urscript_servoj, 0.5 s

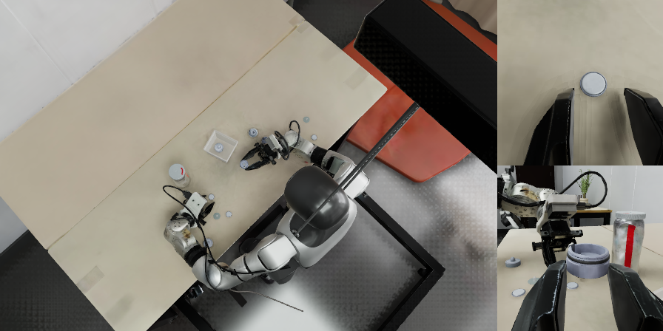R joints -21 -21 22 19 37 -21 64, 264 2 95, 19 96 19, 98 -19 -1, 26. L joints -26 59 -23 23 -26 -5 -74, 271 162 17, 14 -80 -59, -98 -19 2, 32. Camera -24 255 1392, 21 -19 -96, -67 -74 0
servoj([-0.3676, -0.3729, 0.3859, 0.3283, 0.6400, -0.3744, 1.1189]) # right
rq_move(179) # right
servoj([-0.4554, 1.0242, -0.4014, 0.4047, -0.4618, -0.0946, -1.2947]) # left
rq_move(159) # left

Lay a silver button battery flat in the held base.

rq_move(255) # right
servoj([-0.4494, 1.0233, -0.3972, 0.3943, -0.4702, -0.1003, -1.2772]) # left
rq_move(160) # left
